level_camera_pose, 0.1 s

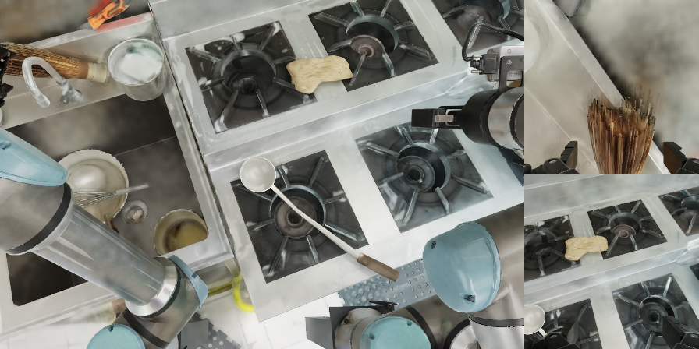R 312 546 309, -2 86 50, 100 0 4, 88. L -628 792 575, -6 58 82, 40 -73 55, 88. Camera 1318, 1 94 35, 100 -1 0
R578637327498586550600500504088 L343698394494558582540427555088

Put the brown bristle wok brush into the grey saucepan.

L344698397494558581540427555088
